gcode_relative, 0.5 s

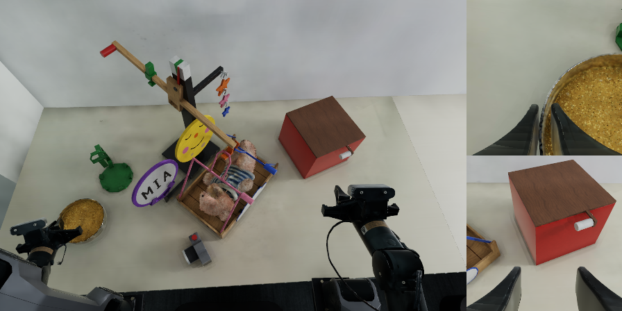R 219 -304 278, 84 -6 -54, -6 -100 1, 40. L 245 503 71, 77 21 -61, 25 -97 -1, 8. Camera -3 4 895, 48 -5 -88, -7 -100 2

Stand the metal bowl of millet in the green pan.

T1 G91 G1 X0.0 Y0.0 Z0.0 A0.0 B0.0 C0.0 S40.6
T2 G91 G1 X22.4 Y-36.7 Z19.9 A-0.1 B1.2 C-1.0 S0.0
